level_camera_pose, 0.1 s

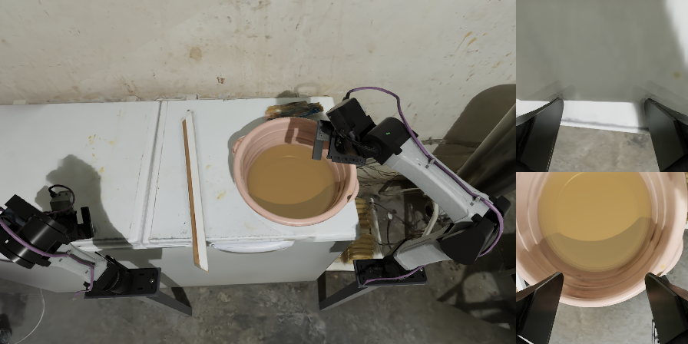R 210 731 456, -11 82 57, 99 16 -4, 87. L -589 1016 331, -10 83 55, 99 2 15, 86. Camera 1338, 1 88 48, 100 -1 0
R553683364489582557599516496087 L353754333490583555599502515086

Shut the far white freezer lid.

L357761330493587549599499515087
